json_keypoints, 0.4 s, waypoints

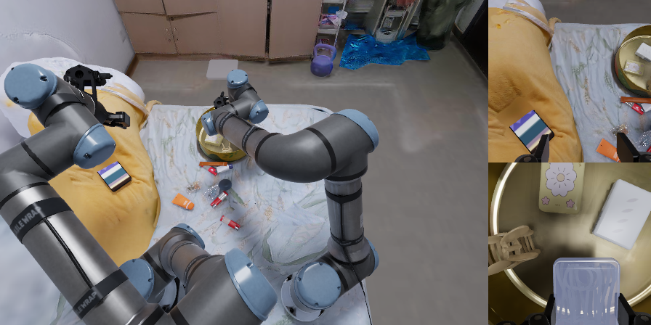R 654 -28 122, 11 -2 -99, 98 -18 11, 56. L 372 323 467, 48 3 -88, 4 -100 -1, 65. Camera -133 -48 1048, 55 0 -83, 1 -100 0
{"right": {"points": [641.2, -25.0, 241.3, 617.1, -21.2, 117.8, 691.7, -34.6, 126.4]}, "left": {"points": [314.8, 319.2, 572.1, 374.1, 280.6, 466.3, 370.6, 365.4, 467.4]}}

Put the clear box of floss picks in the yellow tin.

{"right": {"points": [648.6, -27.6, 209.5, 643.4, -27.3, 88.2, 679.4, -33.7, 92.2]}, "left": {"points": [314.8, 319.0, 571.9, 374.1, 280.3, 466.1, 370.5, 365.4, 467.2]}}
